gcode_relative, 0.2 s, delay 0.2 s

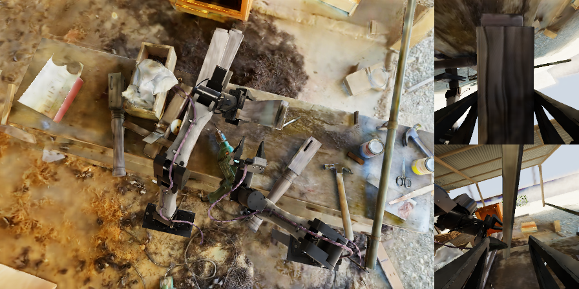R 312 51 330, 98 -5 17, -1 -97 -23, 60. L 445 78 266, 14 -76 -63, 94 -10 32, 76. Camera 97 123 1138, 22 5 -97, 21 -98 0

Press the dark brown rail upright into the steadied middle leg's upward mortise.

T1 G91 G1 X0.0 Y0.0 Z0.0 A0.0 B0.0 C0.0 S60.1
T2 G91 G1 X-0.3 Y0.7 Z0.7 A0.0 B0.0 C0.0 S34.4
